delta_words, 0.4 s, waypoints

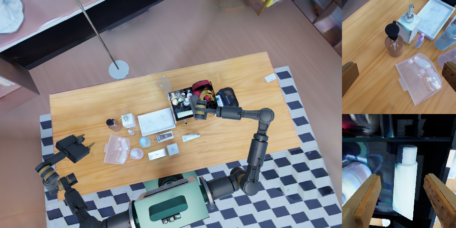R 147 1256 305, -3 99 10, 28 11 -95, 35. L -484 1134 98, 39 77 51, 80 0 -60, 72. Camera 1475, 0 98 22, 100 0 0

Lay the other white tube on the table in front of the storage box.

R right 2 down 4 near 2 tipnear 1 cw 1 open 4 L left 2 tipaway 0
